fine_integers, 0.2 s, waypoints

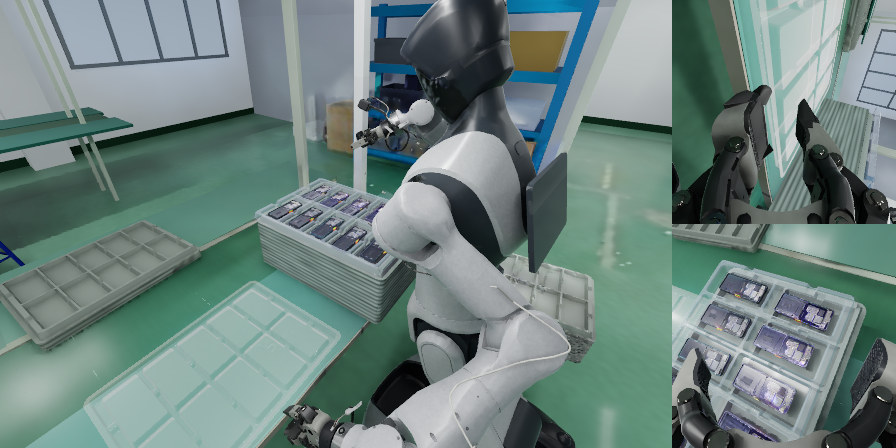R 438 -103 412, 71 52 -47, 52 -84 -15, 121. L 52 534 64, 88 11 -45, 45 2 89, 19. Camera -245 710 764, 58 -61 -54, -73 -69 0
43756,-10268,41238,-23280,-5403,-13273,12060,5207,53433,6447,14968,16396,10346,1855

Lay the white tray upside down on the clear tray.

43759,-10302,41273,-23302,-5388,-13275,12060,5308,53416,5530,14772,16424,10327,1744
